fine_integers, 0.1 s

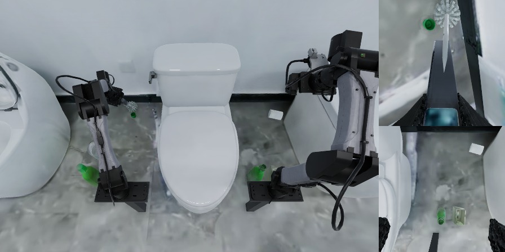R 277 -355 701, 47 1 -88, -1 -100 -1, 94. L 546 438 311, 41 -10 -91, 87 -28 42, 26. Camera -195 38 1228, 52 0 -85, 0 -100 0
27742,-35490,70110,-30400,211,-7556,9400,54571,43795,31111,22446,16479,3904,2629

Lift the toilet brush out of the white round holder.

27742,-35485,70123,-30397,209,-7563,9400,48044,42525,32780,23341,17614,370,0
